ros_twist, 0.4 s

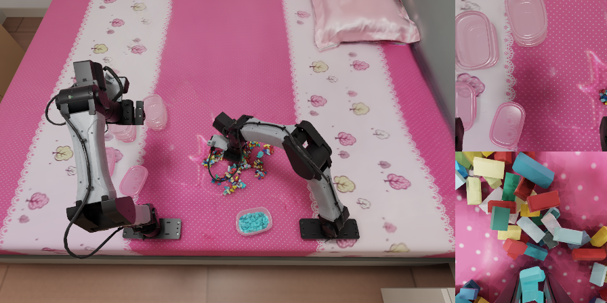R 284 30 17, 3 14 -99, 96 -27 0, 18. L 275 349 317, 47 -2 -88, 0 -100 2, 98. Camera -183 38 966, 46 1 -89, 0 -100 -1

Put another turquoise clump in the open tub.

right_twist: {linear: {x: -0.002, y: 0.000, z: 0.067}, angular: {x: 0.03, y: 0.00, z: -0.05}}
right_gripper: {position: 0.000}
left_twist: {linear: {x: 0.000, y: 0.000, z: 0.000}, angular: {x: 0.00, y: 0.00, z: 0.00}}
left_gripper: {position: 0.098}
